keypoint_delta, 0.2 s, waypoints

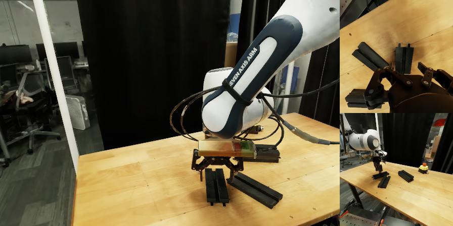R 124 439 552, 0 100 -1, -99 0 11, 84. Camera 479, -2 35 94, 100 5 0

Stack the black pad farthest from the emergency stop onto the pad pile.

R501505498500501502500500502
